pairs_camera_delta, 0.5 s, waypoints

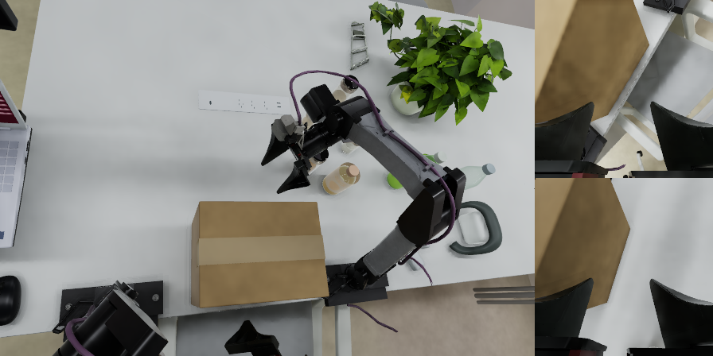R 13 -8 763, -86 51 7, -42 -77 48, 85. L -18 328 634, 26 -38 89, 43 87 25, 86. Camera 852, 28 -33 -90

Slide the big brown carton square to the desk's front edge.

R: grip=+1 | L: position x=-2 y=-1 z=+1 rotation rx=+0.3 ry=-0.3 rz=+0.2 grip=+1
